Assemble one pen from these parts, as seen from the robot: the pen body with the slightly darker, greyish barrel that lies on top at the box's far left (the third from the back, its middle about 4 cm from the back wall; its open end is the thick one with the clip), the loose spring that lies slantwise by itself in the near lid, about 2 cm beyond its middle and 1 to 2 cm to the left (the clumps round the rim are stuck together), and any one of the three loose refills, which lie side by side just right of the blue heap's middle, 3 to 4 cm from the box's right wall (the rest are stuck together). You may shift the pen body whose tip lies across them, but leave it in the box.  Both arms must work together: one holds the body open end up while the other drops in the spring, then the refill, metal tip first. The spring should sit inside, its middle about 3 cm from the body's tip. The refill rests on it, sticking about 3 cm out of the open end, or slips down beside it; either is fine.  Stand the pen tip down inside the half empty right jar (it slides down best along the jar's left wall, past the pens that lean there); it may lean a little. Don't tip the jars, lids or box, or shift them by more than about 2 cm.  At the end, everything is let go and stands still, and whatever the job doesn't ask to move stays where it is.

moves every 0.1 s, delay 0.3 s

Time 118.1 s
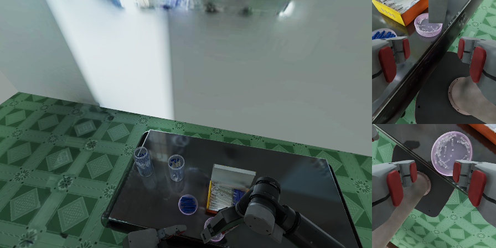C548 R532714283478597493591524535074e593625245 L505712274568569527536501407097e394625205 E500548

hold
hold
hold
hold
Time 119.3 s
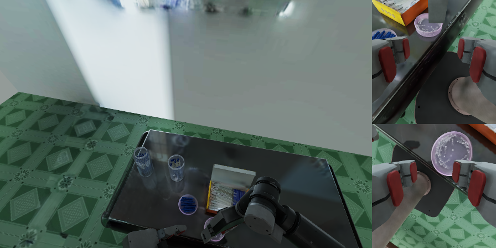C548 R532714283478597493591524535076e593625245 L505712274568569527536501407097e394625205 E500548

hold
hold
hold
hold
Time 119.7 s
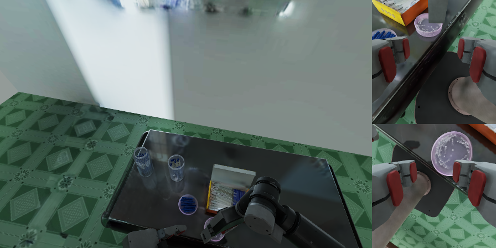C548 R532714283478597493591524535076e593625245 L505712274568569527536501407097e394625205 E500548

hold
hold
hold
hold
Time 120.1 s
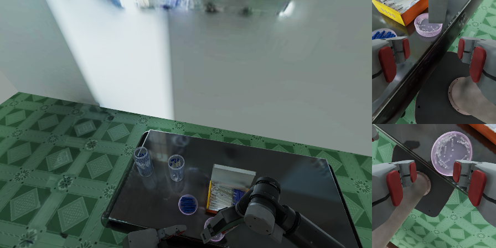C548 R532714283478597493591524535076e593625245 L505712274568569527536501407097e394625205 E500548

hold
hold
hold
hold
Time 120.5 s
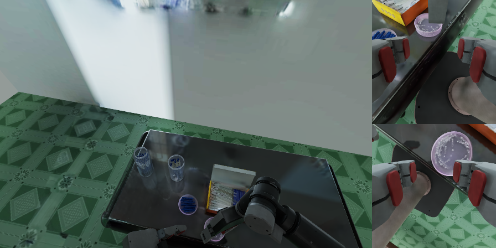C548 R532714283478597493591524535076e593625245 L505712274568569527536501407097e394625205 E500548

hold
hold
hold
hold
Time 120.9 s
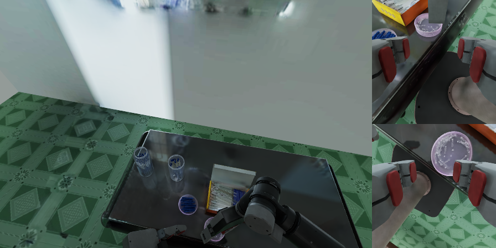C548 R532714283478597493591524535076e593625245 L505712274568569527536501407097e394625205 E500548

hold
hold
hold
B504497506
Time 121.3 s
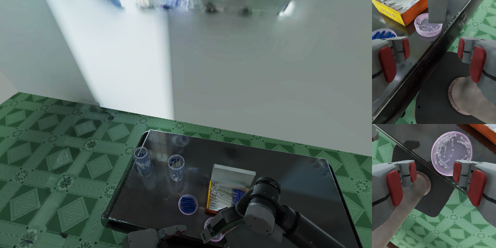C548 R532714283478597493591524535074e593625245 L505712274568569527536501407097e394625205 E500548

B507494511
B510491516
B511489519
B511488520
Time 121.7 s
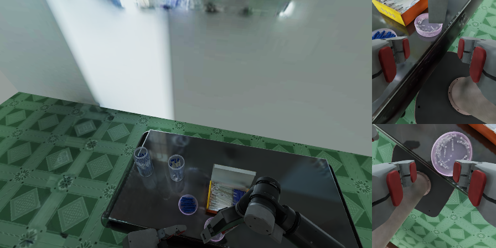C548 R532714284478597492591524535074e593625246 L505712274568569527536501407097e394625205 E500548

B511488520
B511488521
B512488521
B512488521
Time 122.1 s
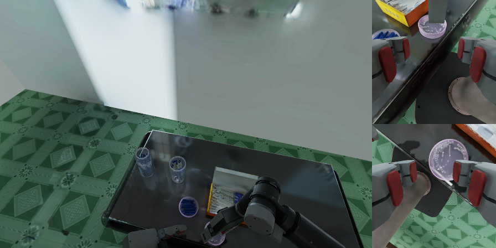C547 R531713292478597493591524535074e592623253 L504711282568569527536501407097e393624213 E500548

B509491515
B505494510
B502497506
hold
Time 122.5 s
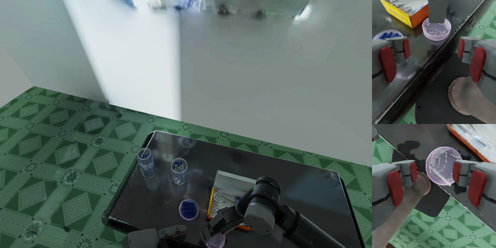C548 R530715285477597493591524534075e590626246 L503713276568569526536501407097e391626207 E500548

hold
hold
hold
hold
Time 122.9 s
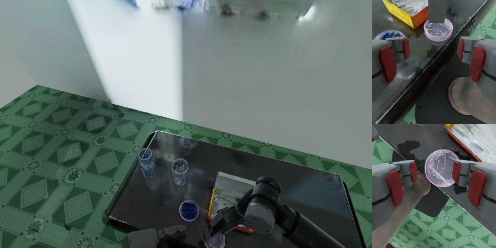C549 R532713287477597493591524533075e592623247 L504711277568569526535501406097e392624210 E500548

hold
hold
hold
hold
